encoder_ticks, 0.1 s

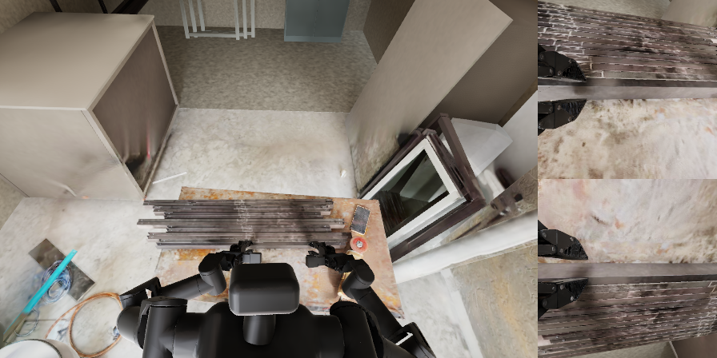R joints 11 -47 14 -115 34 11 42, 438 -221 43, 54 36 -76, 80 4 59, 28. L joints -22 43 -63 -125 -30 55 -32, 425 71 43, 56 -33 -76, -81 -4 -59, 27. Camera -85 -14 1231, 62 1 -79, 3 -100 2
2178,1518,2202,741,2431,2173,2528,28,1798,2542,1329,629,1703,2671,1688,27

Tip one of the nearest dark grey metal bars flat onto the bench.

2174,1526,2215,737,2436,2182,2538,27,1807,2555,1337,628,1714,2665,1688,26
